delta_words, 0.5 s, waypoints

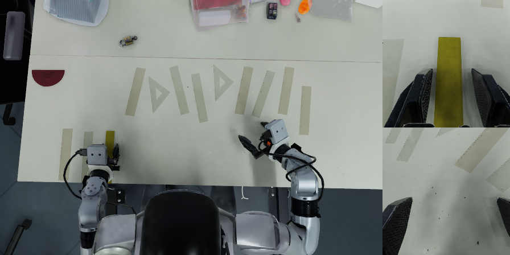R 198 812 102, -53 61 59, 84 27 48, 84. L -232 847 56, 2 64 76, 100 -1 -2, 39. Camera 857, 2 99 14, 100 -2 0

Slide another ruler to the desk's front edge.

R right 0 L right 64 up 25 away 165 tipaway 2 cw 9 open 9
